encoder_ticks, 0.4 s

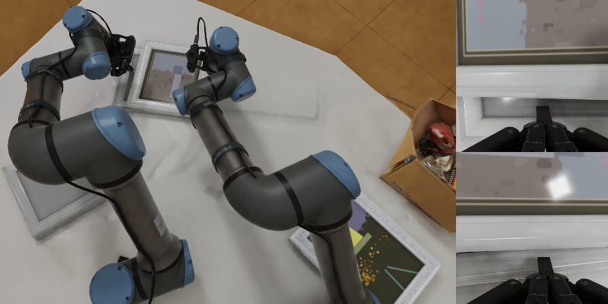R joints -49 -139 -63 -56 94 -57, 710 211 56, 11 19 -97, 98 11 14, 0. L joints -53 -126 -84 -58 77 120, 674 510 55, 15 -17 -97, -98 -11 -14, 1. Camera 125 -14 1148, 30 9 -95, 28 -96 0
1489,464,1332,1415,3122,1403,0,1442,614,1092,1384,2923,3412,1

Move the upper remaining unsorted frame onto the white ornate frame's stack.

1491,455,1324,1432,3121,1405,0,1441,604,1082,1404,2923,3410,0
